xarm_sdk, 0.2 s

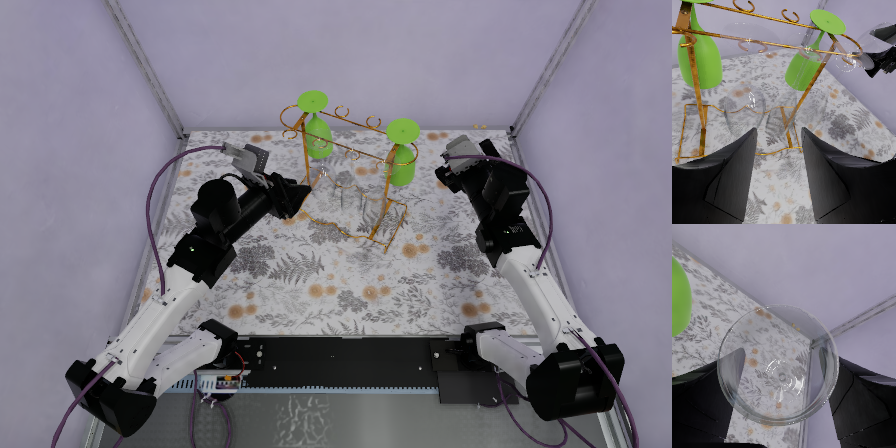R 378 -264 307, 98 17 -8, 19 -76 62, 69. L 280 107 331, 78 -62 -6, -58 -76 30, 40. Camera -169 19 940, 50 1 -86, 1 -100 -1
right.set_servo_cartesian([378.2, -264.2, 306.9, 97.7, -51.6, 94.1])
right.set_gripper_position(650)
left.set_servo_cartesian([279.6, 106.5, 330.6, 101.3, -72.4, 40.8])
left.set_gripper_position(379)

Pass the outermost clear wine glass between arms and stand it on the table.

right.set_servo_cartesian([400.1, -281.2, 324.9, 93.0, -57.7, 95.6])
right.set_gripper_position(540)
left.set_servo_cartesian([302.5, 108.1, 306.0, 115.0, -79.9, 30.8])
left.set_gripper_position(373)
